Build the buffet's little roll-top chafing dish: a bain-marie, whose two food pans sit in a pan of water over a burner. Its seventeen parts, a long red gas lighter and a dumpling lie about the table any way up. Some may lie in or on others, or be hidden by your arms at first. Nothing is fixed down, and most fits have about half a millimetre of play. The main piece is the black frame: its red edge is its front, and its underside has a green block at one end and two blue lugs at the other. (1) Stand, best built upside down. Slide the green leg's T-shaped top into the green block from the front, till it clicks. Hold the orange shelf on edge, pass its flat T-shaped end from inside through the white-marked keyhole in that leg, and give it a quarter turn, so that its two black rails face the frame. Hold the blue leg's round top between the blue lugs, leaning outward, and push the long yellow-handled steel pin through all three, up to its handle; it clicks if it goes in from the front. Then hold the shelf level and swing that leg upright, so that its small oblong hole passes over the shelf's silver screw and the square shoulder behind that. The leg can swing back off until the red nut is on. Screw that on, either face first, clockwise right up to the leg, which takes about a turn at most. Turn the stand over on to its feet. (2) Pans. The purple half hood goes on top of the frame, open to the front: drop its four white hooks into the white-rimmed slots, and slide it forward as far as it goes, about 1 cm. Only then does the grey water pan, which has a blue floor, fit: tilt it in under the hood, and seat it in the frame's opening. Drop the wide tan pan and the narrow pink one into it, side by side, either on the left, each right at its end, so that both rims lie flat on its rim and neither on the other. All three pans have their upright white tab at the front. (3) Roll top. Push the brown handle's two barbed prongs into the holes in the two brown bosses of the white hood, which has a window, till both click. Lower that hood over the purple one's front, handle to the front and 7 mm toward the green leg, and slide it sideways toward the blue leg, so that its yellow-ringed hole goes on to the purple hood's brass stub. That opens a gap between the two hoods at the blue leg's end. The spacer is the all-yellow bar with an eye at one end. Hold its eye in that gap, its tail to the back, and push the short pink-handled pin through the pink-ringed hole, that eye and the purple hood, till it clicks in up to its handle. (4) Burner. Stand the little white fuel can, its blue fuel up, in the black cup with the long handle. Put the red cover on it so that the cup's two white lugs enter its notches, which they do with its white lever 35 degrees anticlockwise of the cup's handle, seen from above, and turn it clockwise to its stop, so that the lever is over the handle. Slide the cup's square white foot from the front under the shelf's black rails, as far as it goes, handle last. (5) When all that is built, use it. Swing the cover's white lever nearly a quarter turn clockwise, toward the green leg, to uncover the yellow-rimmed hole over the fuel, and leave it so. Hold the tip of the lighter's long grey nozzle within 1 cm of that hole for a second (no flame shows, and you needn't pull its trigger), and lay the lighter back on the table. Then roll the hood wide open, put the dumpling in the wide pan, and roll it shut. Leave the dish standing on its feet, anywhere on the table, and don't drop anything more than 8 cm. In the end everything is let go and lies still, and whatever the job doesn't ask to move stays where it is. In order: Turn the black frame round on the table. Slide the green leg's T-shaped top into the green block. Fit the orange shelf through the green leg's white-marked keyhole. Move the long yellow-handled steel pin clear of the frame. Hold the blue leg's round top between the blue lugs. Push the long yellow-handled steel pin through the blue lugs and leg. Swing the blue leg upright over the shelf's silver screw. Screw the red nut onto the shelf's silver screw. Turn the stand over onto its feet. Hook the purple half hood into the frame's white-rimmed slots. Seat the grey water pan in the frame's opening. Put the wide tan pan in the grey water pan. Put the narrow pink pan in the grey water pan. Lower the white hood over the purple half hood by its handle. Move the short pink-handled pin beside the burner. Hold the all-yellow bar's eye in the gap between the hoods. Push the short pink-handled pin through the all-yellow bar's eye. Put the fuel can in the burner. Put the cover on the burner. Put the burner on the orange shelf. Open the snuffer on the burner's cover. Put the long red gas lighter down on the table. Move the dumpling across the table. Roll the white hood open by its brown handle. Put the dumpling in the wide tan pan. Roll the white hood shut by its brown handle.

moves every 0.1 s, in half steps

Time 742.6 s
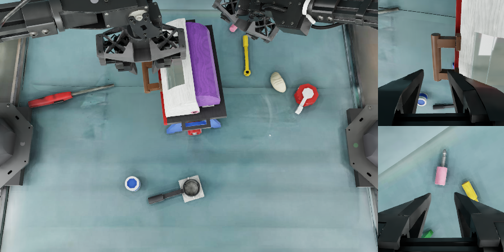C576 R530683362498590542584524452027 L477652317492600499599508508028

R487518505501510496500
R489512505502506497500
R490508503
R492506501
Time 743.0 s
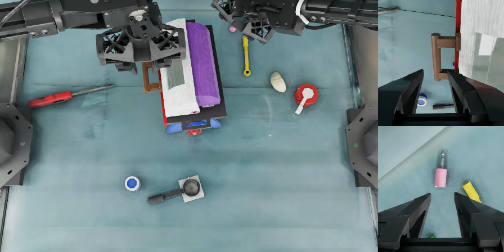C576 R529684362501591542582524447027 L477652317492600499599508508028

R492504501
R492504501
R492504501
R492504501
R492504501
R493504500
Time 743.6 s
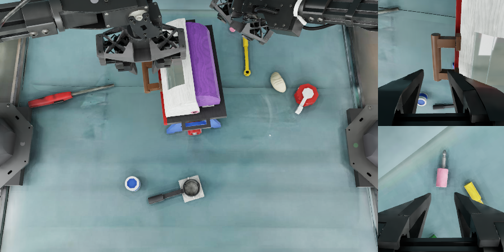C576 R529685363501590543582523448027 L477652317492600499599508508028

R496502499
hold
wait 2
R500516507500498500500
R499528512
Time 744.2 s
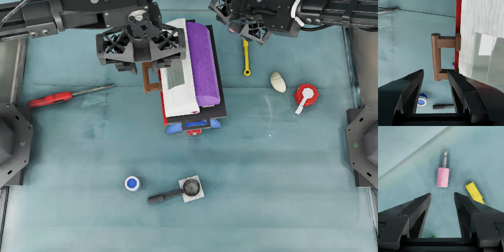C576 R528686363501590543583523449027 L477652317492600499599508508028

R501534513500496500500
R504530515
R509522516
R511520515
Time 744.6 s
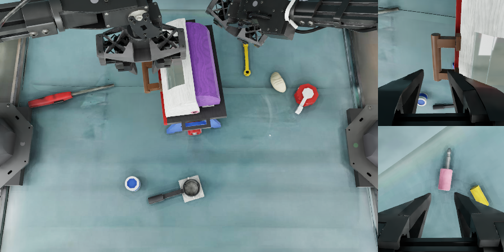C576 R527691364500590543584524451027 L477652317492600499599508508028

R511518515
R510518514
R510516514
R509516516
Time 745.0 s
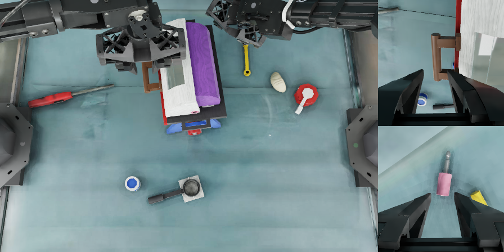C576 R527694365500590543584523451027 L477652317492600499599508508028

R508512513
R509506511
R508502510
R506500509
R509500509
R506498509
R506498509
R506498509
R509500509
R509500509
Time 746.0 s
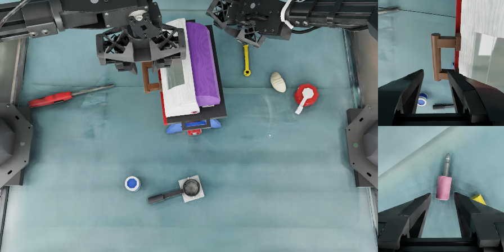C576 R527695366500590543584523451027 L477652317492600499599508508028

R507500507
R507500505
R507500505
R507500505
R507500505
R507500505
R505500503
R503500502
R503500502
R503500502
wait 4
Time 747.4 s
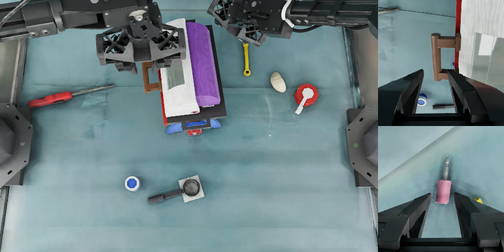C576 R528695366501590543584523450027 L477652317492600499599508508028

R503500500498500499473
R501500498498500499473
R501502498500500500486
R500500500500500500486
R501500498498500499486
R501500498
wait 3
R500476500
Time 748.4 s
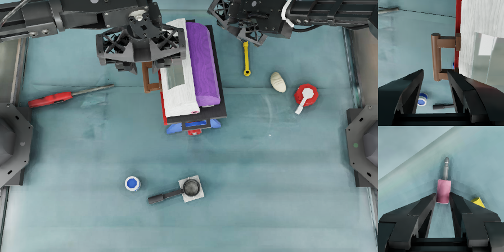C576 R528695366501590543584523450014 L477652317492600499599508508028

R503454500
R522434479
R543420459502498504490
R551434441
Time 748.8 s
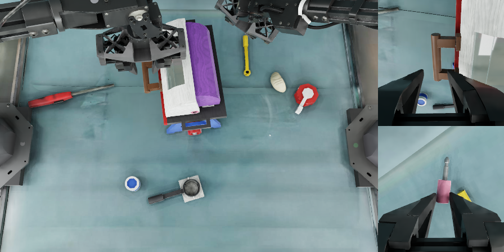C576 R532687364501591542583522449014 L477652317492600499599508508028

R550454432
R543466425498496499490
R526480445
R523484443
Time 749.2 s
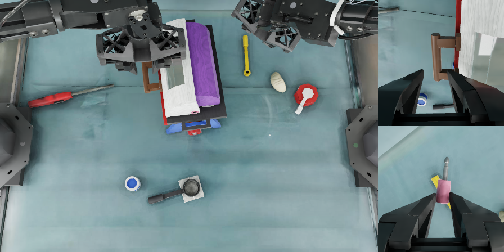C576 R540679354501591542584522450014 L477652317492600499599508508028

R528484432500496497490
R529478420
R518486439
R515490440
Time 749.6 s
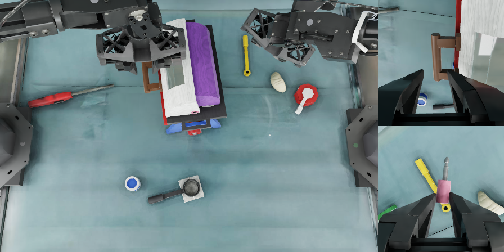C576 R544675343501591542584522451014 L477652317492600499599508508028

R520490429498498496490
R521488417498496496490
R514494439498494496490
R512498438498496496490
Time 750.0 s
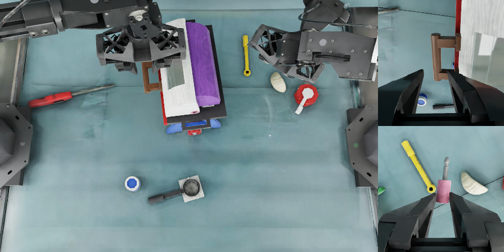C576 R547673332501591542585521451014 L477652317492600499599508508028

R514496427
R513494412498496496490
R509500435498494496490
R508502437499494494490
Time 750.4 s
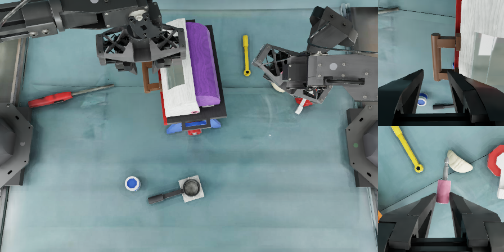C576 R548670321501591541585521452014 L477652317492600499599508508028

R508502430
R508502413499496494490
R506504436499496494490
R505506437499496494490
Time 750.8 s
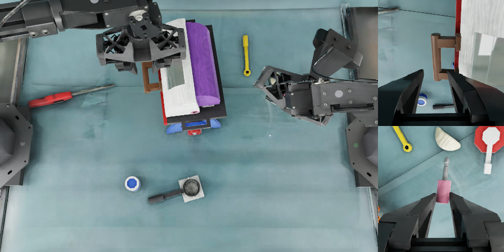C576 R548669310501591541586520452014 L477652317492600499599508508028

R501506432
R498504413501496496490
R496504436500494497490
R490504437500494497490
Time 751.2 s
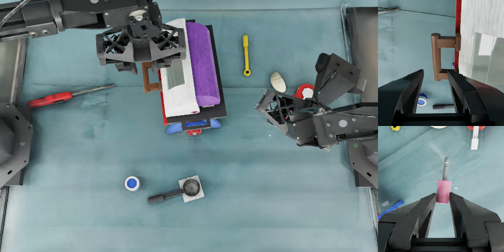C576 R548669297502591540586519453014 L477652317492600499599508508028

R487506432
R484508415499496494490
R488506438499496494490
R485508438
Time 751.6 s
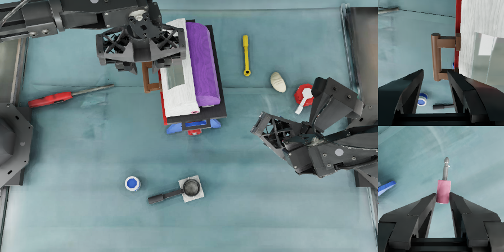C576 R546670286502592540586518453014 L477652317492600499599508508028

R479510432
R476510415500496497490
R485510438501494496490
R482510441
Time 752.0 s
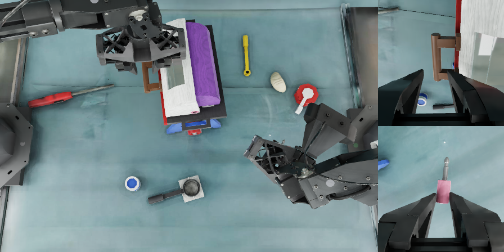C576 R542670276503592539587518453014 L477652317492600499599508508028

R474512433
R470516418500496497490
R479512439
R477514442
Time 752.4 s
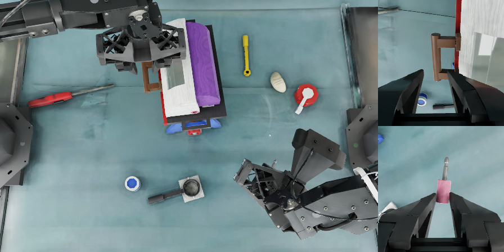C576 R537672265503592539587517454014 L477652317492600499599508508028

R469516437
R462520425500496497490
R476516444
R471516448
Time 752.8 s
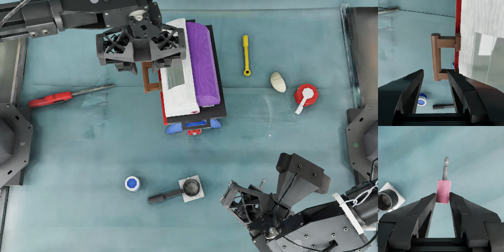C576 R531674256503592539588516455014 L477652317492600499599508508028

R461520441
R453524431500498497490
R471518448
R467518453
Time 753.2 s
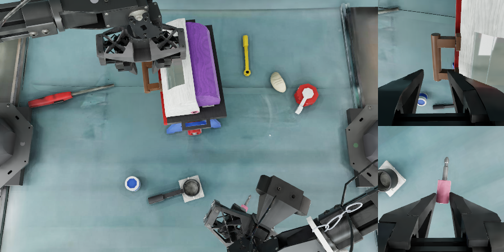C576 R525677248504592538588515455014 L477652317492600499599508508028

R454522451
R445528442500496497490
R465520456
R468520463
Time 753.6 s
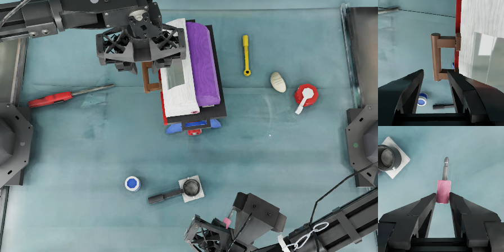C576 R516682241505592538588514455014 L477652317492600499599508508028

R466524469
R466526469
R470522474
R480514479
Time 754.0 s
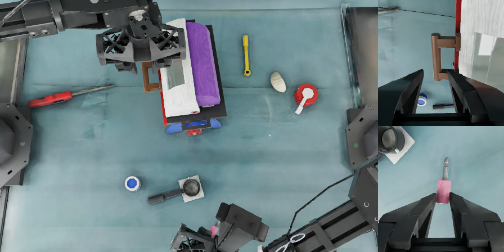C576 R510686237505592538588514455014 L477652317492600499599508508028

R492516487
R499516492
R500518493
R500518493
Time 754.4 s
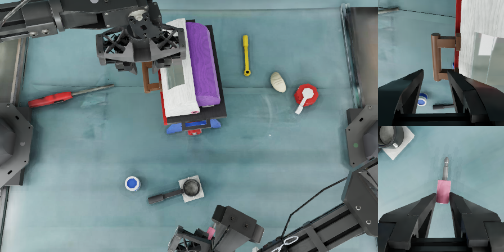C576 R508689236505592538589514456014 L477652317492600499599508508028

R503518495
R505520496
R505520496
R507514497
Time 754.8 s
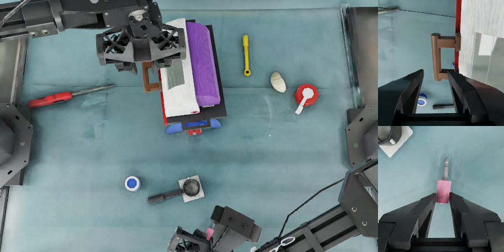C576 R508692236504593537589514456014 L477652317492600499599508508028

R507508497
R508506499
R508506499
R508504499
R508504499
R507504497
R507504497
R507504497
R507504497
R507504497
R507504497
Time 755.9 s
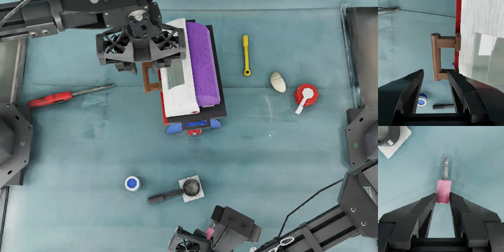C576 R508692236504593538589514456014 L477652317492600499599508508028

R505502496
R503500495
hold
hold
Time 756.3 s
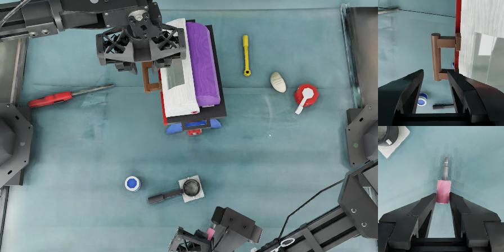C576 R509693236504592538589514456014 L477652317492600499599508508028

hold
R503506500
R503512500502500504490
R501512498
R501512498502500504490
R498514499503500507490
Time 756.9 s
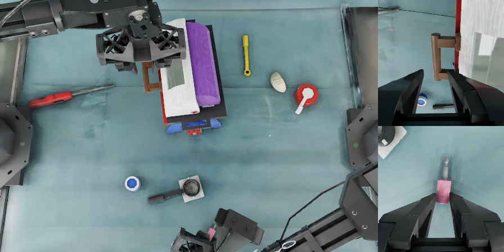C576 R509694236503592539588516456014 L477652317492600499599508508028

R497514500
R497508500
R500506500
R500504500
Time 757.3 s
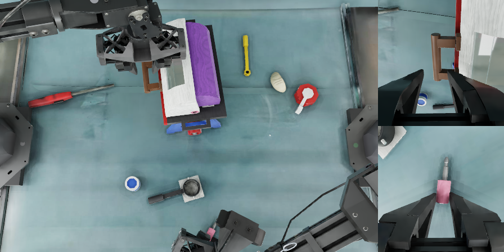C576 R509695236501591540588519457014 L477652317492600499599508508028

R500506500
R500506500
hold
R500506500
hold
R500504500
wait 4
R502502501500500500514
R500502500500500500513
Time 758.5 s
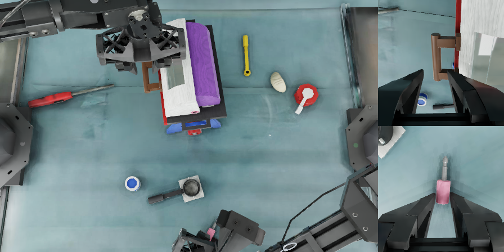C576 R509696236500592540588519457021 L477652317492600499599508508028

R497498500500500500510
hold
R497494500
R496494502
R496494502
R496494502
R496494502
R496494502
R496494502
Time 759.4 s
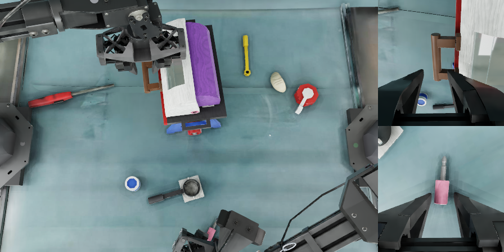C576 R509697236501592540588518457026 L477652317492600499599508508028

R497494500
R496496499
R497496498
R496496499
R496496499
R497496498
R497496500
R497496498
R497496500
R497496500
R497470490
R498444479
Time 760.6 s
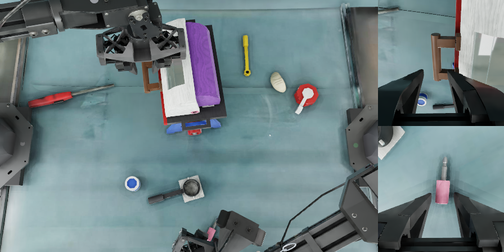C576 R509695236502591541588518456026 L477652317492600499599508508028

R519424491497498500500
R540412506497492500500
R551422528497490500500
R554442545497490498500
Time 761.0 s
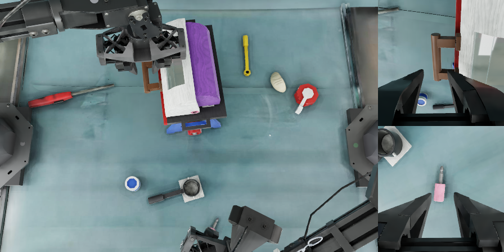C576 R515683238501591540590517459026 L477652317492600499599508508028

R553458557497490498500
R535472544498494499500
R529478552498496499500
R531478563498494499500
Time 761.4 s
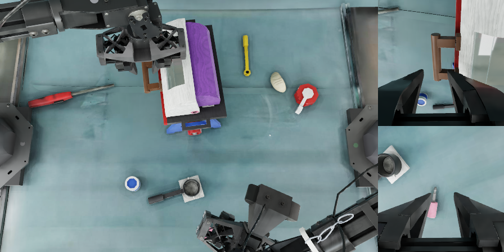C576 R522678246500592539592515463026 L477652317492600499599508508028

R537476572498492499500
R527482556
R526486557498496499500
R529488567500492497500
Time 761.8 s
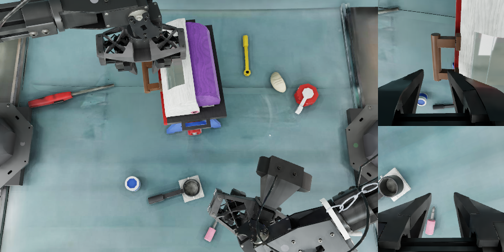C576 R527674256499592538593514467026 L477652317492600499599508508028

R533486579500492497500
R522492562
R522496559500496497500
R525498566498492496500
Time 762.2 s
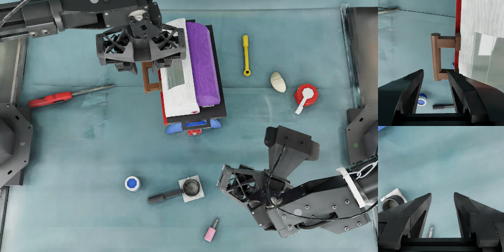C576 R531672267499593538595513471026 L477652317492600499599508508028

R527496580498492496500
R520498563
R518502561501496498500
R522504567501492496500
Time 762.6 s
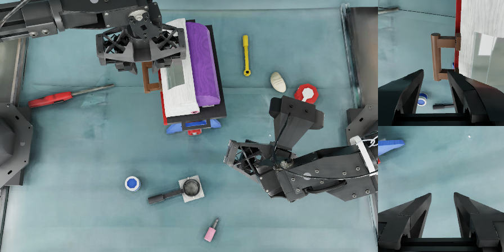C576 R534671278499593537596511475026 L477652317492600499599508508028

R523502582501492496500
R519504564
R516506560500496497500
R517508566498492496500
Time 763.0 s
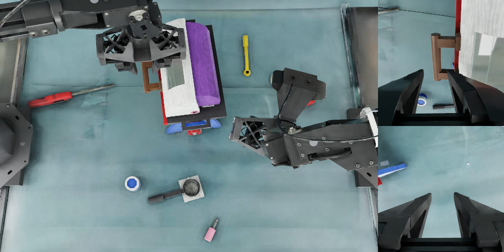C576 R536670288499593536597510478026 L477652317492600499599508508028

R519508581499494494500
R515508562
R514512561500496497500
R512514567500492497500
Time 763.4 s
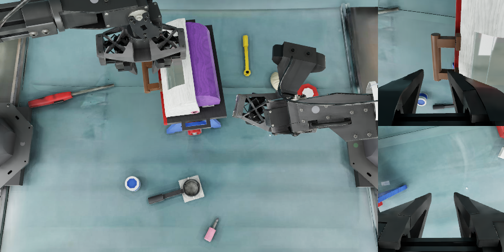C576 R539670301499594535598508483026 L477652317492600499599508508028

R513514582500494497500
R512512562
R509514560500496497500
R507516566498492496500
